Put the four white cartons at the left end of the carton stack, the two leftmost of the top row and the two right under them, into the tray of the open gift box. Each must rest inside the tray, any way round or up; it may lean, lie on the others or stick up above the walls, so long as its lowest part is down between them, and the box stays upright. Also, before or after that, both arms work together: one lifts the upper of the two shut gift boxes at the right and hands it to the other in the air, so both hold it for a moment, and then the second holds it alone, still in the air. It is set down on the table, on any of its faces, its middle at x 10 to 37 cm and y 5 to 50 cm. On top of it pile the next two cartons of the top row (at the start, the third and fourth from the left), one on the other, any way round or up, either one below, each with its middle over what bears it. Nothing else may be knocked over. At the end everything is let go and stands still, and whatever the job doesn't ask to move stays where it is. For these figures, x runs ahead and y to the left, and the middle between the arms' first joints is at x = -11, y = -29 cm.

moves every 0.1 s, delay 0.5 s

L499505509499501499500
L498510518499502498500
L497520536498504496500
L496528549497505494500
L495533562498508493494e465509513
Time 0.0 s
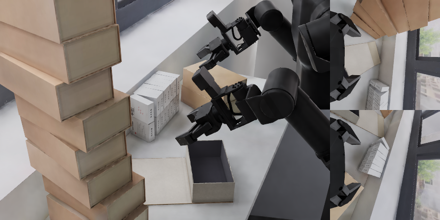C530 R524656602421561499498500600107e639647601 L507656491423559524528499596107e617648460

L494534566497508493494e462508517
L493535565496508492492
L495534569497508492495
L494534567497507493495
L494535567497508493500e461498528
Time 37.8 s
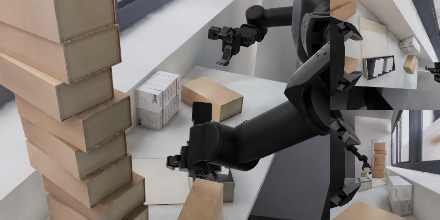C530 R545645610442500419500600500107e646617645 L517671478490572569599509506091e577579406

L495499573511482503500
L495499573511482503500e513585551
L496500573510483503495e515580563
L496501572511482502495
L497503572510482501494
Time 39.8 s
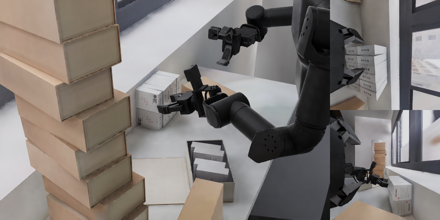C530 R545645610442500419500600500107e646617645 L497684580419534549551499586078e582652478

hold
L498501499499500500495
L496503498499500500495
L496502499
L495500501e486497496
L494499502e483496497
L493498503
L494499503
L494498504
L495497504
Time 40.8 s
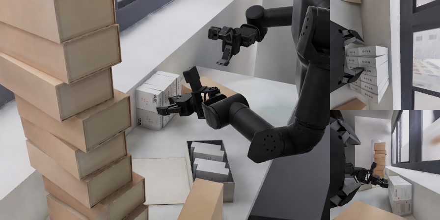C530 R545645610442500419500600500107e646617645 L496685579419535548551499586073e580652478

L500500500
L500500500
hold
hold
hold
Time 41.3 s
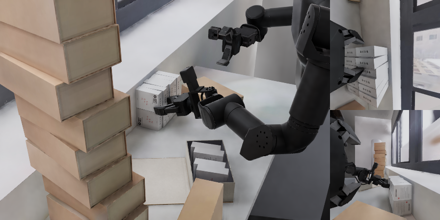C530 R545645610442500419500600500107e646617645 L494685580420535548552500586074e576651478

L499500497
L498500494
L496500492
L495500492e490497490
L497499498500500499490e488496495
L497497506499501500490
L500498507500501500460
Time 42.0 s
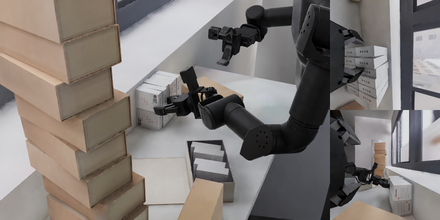C530 R545645610442500419500600500107e646617645 L493685579419534548551500586074e576650478

L500498503500500500460
L500499501500500500460
L500499501500500500460e495498498
L500499501500500500460e495498498
L499499500500501501460
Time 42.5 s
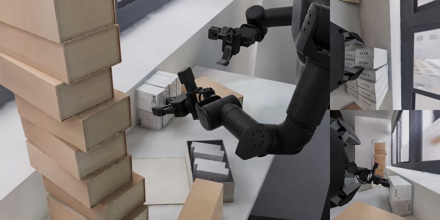C530 R545645610442500419500600500107e646617645 L492685579420535548551500586053e573650476

hold
hold
hold
hold
hold
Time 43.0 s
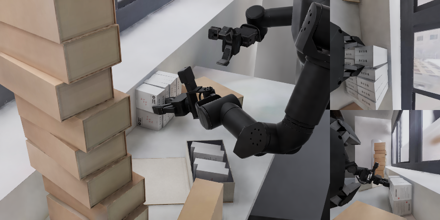C530 R545645610442500419500600500107e646617645 L492685579420535548552500586052e572649476

hold
L503493496
L506487492
L504478476
L501472461
L503473447507498497490
L511478443513498494490
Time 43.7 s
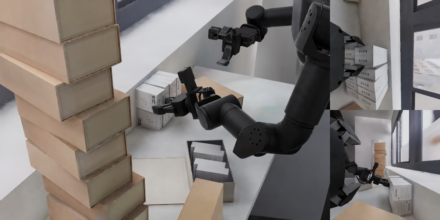C530 R545645610442500419500600500107e646617645 L492684578420535548552501586052e572649472

L519490437517498490490
L522492435522498489490
L524496433522497488490
L525497433521497488490e544469449
L525496433522497488490e541463454
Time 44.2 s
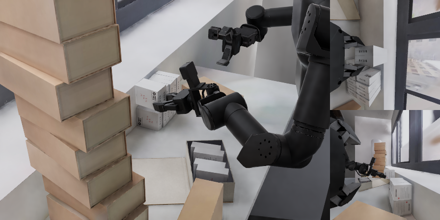C530 R545645610442500419500600500107e646617645 L496671555421533552550485585052e579644450

L525497432522496488490
L525497433521497488490
L525497434521498488490
L525496434521498488490
L526497436521498488490
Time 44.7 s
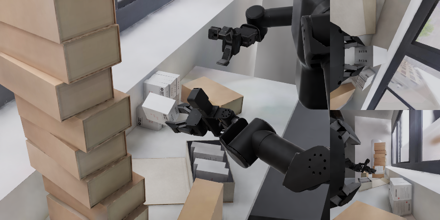C530 R545645610442500419500600500107e646617645 L506666525424524560540445573052e594630425

L524497443518498489490e454434483
L518501466511500492490e448454495
L519502482511503492490
L514498473510500494490
L515496457512499493490e457467511
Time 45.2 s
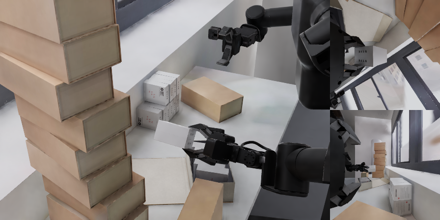C530 R545645610442500419500600500107e646617645 L517662490424511564522412542052e595603408

L520496444518499490490e472470509
L518503445514499492490
L515510450509499494490
L511510465506499496490
L507509475503499498490
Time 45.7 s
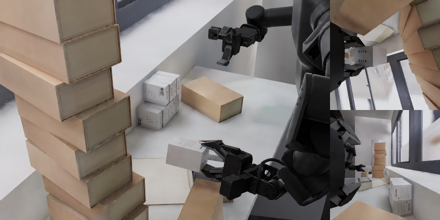C530 R545645610442500419500600500107e646617645 L526660470424505564509402518052e574583406

L505505488e510504496
L503502496e507501497
hold
hold
hold
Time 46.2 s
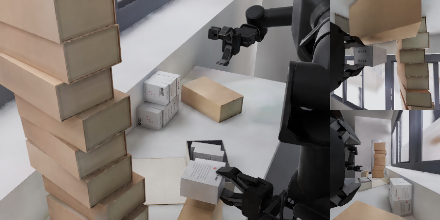C530 R545645610442500419500600500107e646617645 L532663449423501564500400501052e570577408

hold
L501506500500501499490
L502512499500502500490
L501513498
L501513498
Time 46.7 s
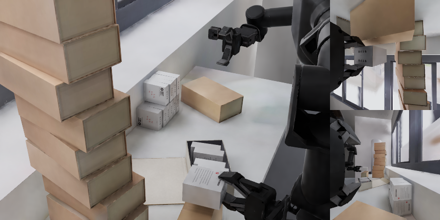C530 R545645610442500419500600500107e646617645 L533664448423501564500400501052e573579407

L500508499
L500503499
hold
hold
hold
L501500500500500499519
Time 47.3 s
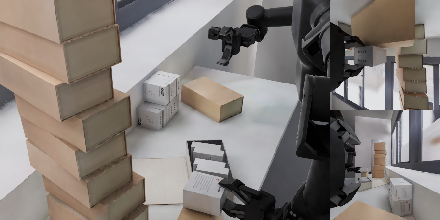C530 R545645610442500419500600500107e646617645 L533669448424501565500400501052e577583406

L501500500500500499519
L502500500500500500535
L504500499500500500523
L516500494500500500517
L528501489500500500507
L529502489500500499506
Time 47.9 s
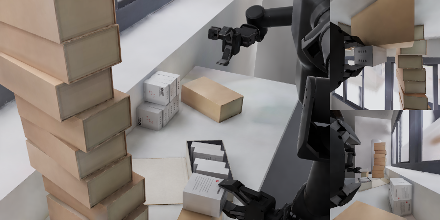C530 R545645610442500419500600500107e646617645 L533669448424501565499400501065e578584405

L524502491
L513501495
L505501498
hold
hold
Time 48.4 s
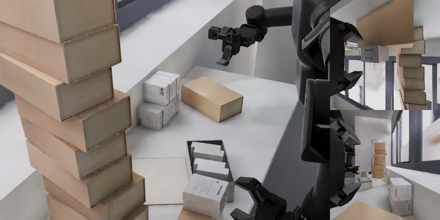C530 R545645610442500419500600500107e646617645 L542669445424500565500400500093e578584405

hold
hold
hold
hold
hold
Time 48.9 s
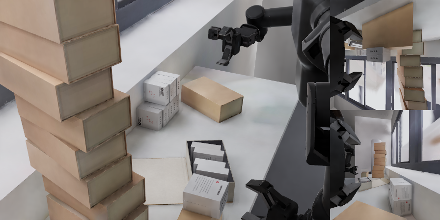C530 R545645610442500419500600500107e646617645 L545669444424500565500400500095e579584405

hold
hold
hold
hold
hold
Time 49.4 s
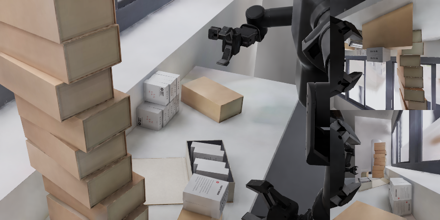C530 R545645610442500419500600500107e646617645 L545669443424500565500400500095e579584405

done
